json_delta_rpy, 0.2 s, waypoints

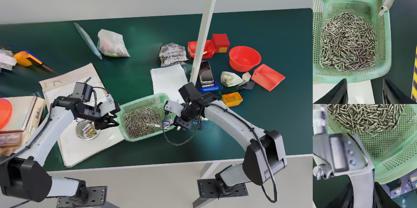R 269 -127 140, 18 39 -90, 92 -40 1, 25. L 272 146 185, 14 -62 -77, -96 -27 4, 41. Camera -134 -27 882, 57 -2 -82, -6 -100 -2

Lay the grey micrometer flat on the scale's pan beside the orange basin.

{"right": {"position": {"x": -3.6, "y": 31.7, "z": 21.8}, "rotation": {"roll": 3.8, "pitch": -1.2, "yaw": 10.4}, "grip": 0.00}, "left": {"position": {"x": -25.4, "y": -30.3, "z": 10.8}, "rotation": {"roll": -3.0, "pitch": -2.5, "yaw": -2.3}, "grip": 0.43}}
